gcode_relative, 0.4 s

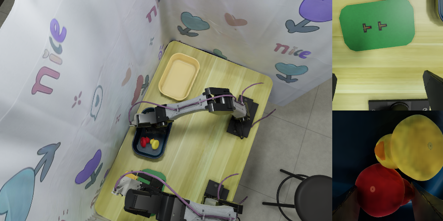R 351 -26 22, 17 7 -98, 34 -94 0, 49. L 282 274 313, 49 1 -87, -1 -100 -1, 87. Camera 234 183 1348, 9 -22 -97, -93 -38 0

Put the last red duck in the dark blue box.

T1 G91 G1 X0.0 Y0.0 Z0.0 A0.0 B0.0 C0.0 S36.4
